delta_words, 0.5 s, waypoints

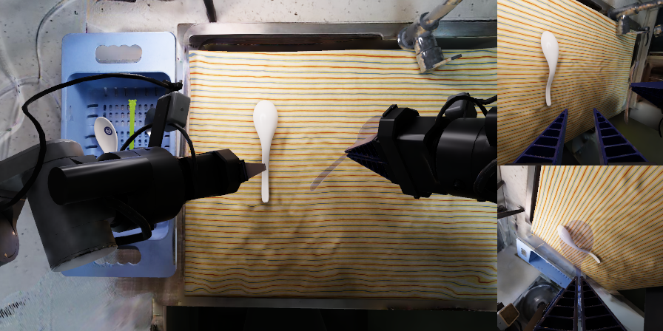R 108 717 44, -57 81 15, 45 46 -76, 6. L -35 721 22, 62 76 19, 76 -64 11, 37. Camera 870, -5 100 4, 100 5 0

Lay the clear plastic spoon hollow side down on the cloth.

R left 41 up 17 away 14 tipaway 6 ccw 2 tipleft 18 close 6 L left 11 up 36 away 15 tipnear 9 ccw 2 tipright 19 open 1
